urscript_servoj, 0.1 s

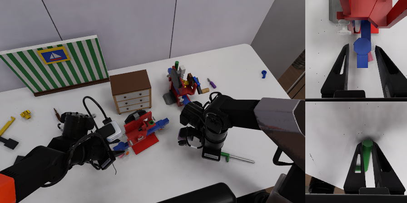R joints 33 107 -63 52 -6 -27, 208 -216 13, -6 -15 -99, 86 -51 2, 12. L joints -33 101 -54 7 -24 35, 283 74 58, 19 -62 -76, -96 -29 0, 34. Camera 58 25 663, 51 -13 -85, -26 -97 0
servoj([0.5762, 1.8656, -1.0944, 0.9163, -0.1018, -0.4640]) # right
rq_move(223) # right
servoj([-0.5692, 1.7712, -0.9461, 0.1229, -0.4216, 0.6072]) # left
rq_move(161) # left

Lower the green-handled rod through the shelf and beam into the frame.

servoj([0.5782, 1.8415, -1.1624, 1.0033, -0.0951, -0.4612]) # right
rq_move(255) # right
servoj([-0.5337, 1.7171, -0.9835, 0.2385, -0.4380, 0.6393]) # left
rq_move(159) # left
